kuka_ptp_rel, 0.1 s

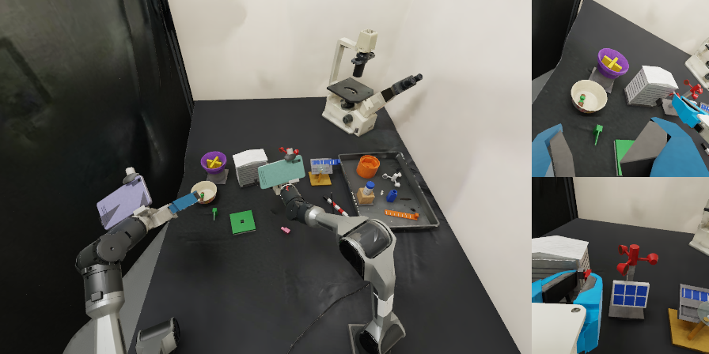R joints 34 112 -67 37 -30 108, 576 -18 118, 90 27 -34, 29 -96 -1, 19. L joints 22 55 -61 -37 53 145, 331 259 268, 87 -16 -47, 9 -88 46, 126. Camera -112 -6 858, 66 1 -75, 1 -100 -1

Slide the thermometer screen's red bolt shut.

R: PTP_REL {A1 0.04, A2 0.00, A3 -0.02, A4 0.09, A5 0.00, A6 -0.07}
R: GRIP(20.0)
L: GRIP(126.5)
